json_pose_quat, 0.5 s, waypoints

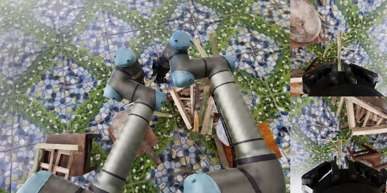R 665 -129 402, -3 26 -97, -100 -9 1, 34. L 661 -60 379, 2 -20 -98, 100 9 0, 12. Camera 365 -12 1180, 26 -6 -96, -20 -98 0
{"right": {"position": [0.665, -0.129, 0.402], "rotation": [0.085, -0.732, 0.668, 0.099], "gripper": 0.034}, "left": {"position": [0.661, -0.060, 0.379], "rotation": [0.074, 0.671, 0.735, -0.069], "gripper": 0.012}}

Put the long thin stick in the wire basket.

{"right": {"position": [0.667, -0.121, 0.372], "rotation": [0.085, -0.732, 0.668, 0.100], "gripper": 0.030}, "left": {"rotation": [0.074, 0.671, 0.734, -0.069], "gripper": 0.000}}
